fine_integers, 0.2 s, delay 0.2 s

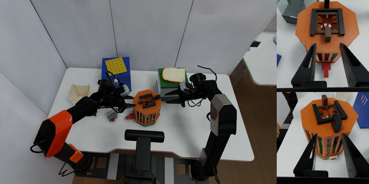R 300 -120 200, -9 96 -28, 100 10 0, 41. L 266 54 205, 30 -81 -51, -94 -35 0, 40. Camera -150 5 933, 55 3 -84, 6 -100 0
30020,-12042,20004,-13321,-14636,-10003,4119,26585,5369,20483,19054,-13275,10902,4034

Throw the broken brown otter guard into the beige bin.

30272,-11537,19771,-13065,-14608,-9964,3967,26589,5375,20473,19059,-13274,10902,3989
